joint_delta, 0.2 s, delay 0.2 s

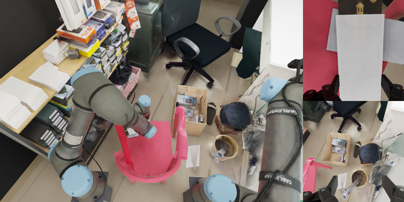R joints -109 -67 -105 -73 99 -17, 372 -533 823, 47 -1 -88, -1 -100 1, 87. L joints 46 -53 121 -155 -90 -160, 443 64 274, -4 6 -100, 90 44 0, 82. Camera -112 6 1399, 57 0 -82, 5 -100 3

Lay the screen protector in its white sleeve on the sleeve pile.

L499505499497500499506
